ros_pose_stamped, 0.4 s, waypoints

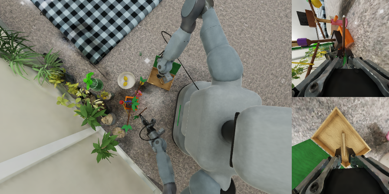R 199 -296 87, -3 5 -100, 81 59 0, 16. L 332 46 113, 61 -61 -51, -39 33 -86, 7. Camera 286 -44 1251, 2 -6 -100, -99 -15 -1
right_pose: {position: {x: 0.1991, y: -0.2964, z: 0.0866}, orientation: {x: -0.454, y: -0.891, z: -0.015, w: 0.025}}
right_gripper: {position: 0.0158}
left_pose: {position: {x: 0.3317, y: 0.0465, z: 0.1132}, orientation: {x: -0.350, y: 0.794, z: -0.462, w: 0.182}}
left_gripper: {position: 0.0073}

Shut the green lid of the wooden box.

right_pose: {position: {x: 0.2393, y: -0.3505, z: 0.1638}, orientation: {x: -0.471, y: -0.877, z: -0.063, w: 0.075}}
right_gripper: {position: 0.0000}
left_pose: {position: {x: 0.3316, y: 0.0465, z: 0.1138}, orientation: {x: -0.348, y: 0.796, z: -0.461, w: 0.181}}
left_gripper: {position: 0.0000}
